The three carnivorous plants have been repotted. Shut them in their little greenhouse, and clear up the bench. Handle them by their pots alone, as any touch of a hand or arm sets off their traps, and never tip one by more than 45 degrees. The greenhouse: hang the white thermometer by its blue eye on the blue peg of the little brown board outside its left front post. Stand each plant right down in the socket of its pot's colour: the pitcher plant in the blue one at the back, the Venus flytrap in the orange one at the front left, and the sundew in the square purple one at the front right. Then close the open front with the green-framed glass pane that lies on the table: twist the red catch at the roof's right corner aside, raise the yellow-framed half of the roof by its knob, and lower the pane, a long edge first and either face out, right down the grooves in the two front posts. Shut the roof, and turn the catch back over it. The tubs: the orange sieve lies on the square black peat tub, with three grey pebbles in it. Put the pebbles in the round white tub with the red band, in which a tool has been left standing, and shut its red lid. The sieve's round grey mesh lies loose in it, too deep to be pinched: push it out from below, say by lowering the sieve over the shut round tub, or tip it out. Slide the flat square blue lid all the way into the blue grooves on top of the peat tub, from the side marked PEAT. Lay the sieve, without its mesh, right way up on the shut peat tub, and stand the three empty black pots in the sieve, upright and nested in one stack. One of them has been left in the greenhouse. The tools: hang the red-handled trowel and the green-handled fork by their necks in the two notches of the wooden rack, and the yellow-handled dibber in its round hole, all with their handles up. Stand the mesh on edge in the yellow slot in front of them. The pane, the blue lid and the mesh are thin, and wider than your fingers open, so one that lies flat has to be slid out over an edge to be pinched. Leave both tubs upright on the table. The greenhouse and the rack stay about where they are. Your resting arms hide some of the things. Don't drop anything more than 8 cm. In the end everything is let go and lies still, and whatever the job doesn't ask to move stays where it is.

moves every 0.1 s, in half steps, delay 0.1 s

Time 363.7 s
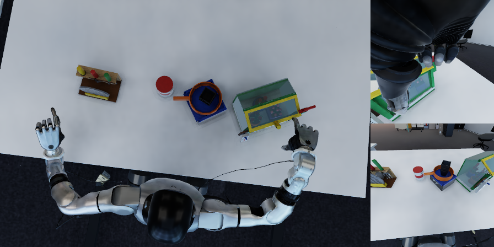C581 R591817289481598506465499406084e574812229 L395830307491525596509404526052e414819237

hold
hold
hold
hold
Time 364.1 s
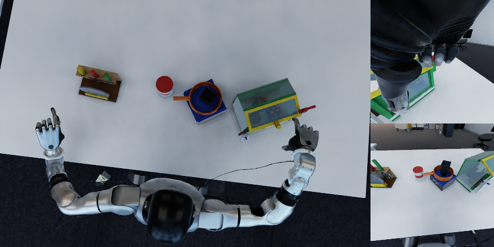C581 R591817288481598506465499406084e574812229 L395830307491525596509404526052e414819237

hold
hold
hold
hold
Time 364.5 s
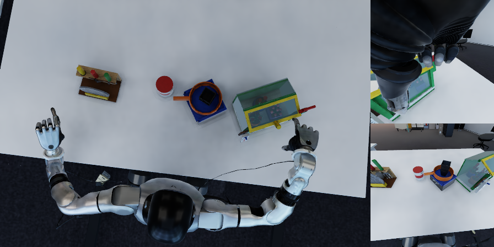C581 R591817288481598506465499406084e574812229 L395830307491525596509404526052e414819237

hold
hold
hold
hold
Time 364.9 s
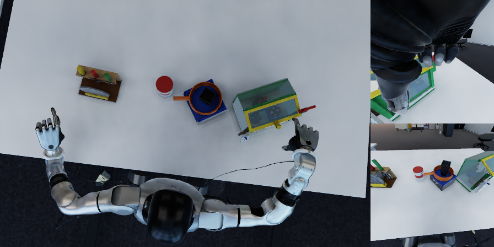C581 R591817288481598506465499406084e574812229 L395830307491525596509404526052e414819237

done
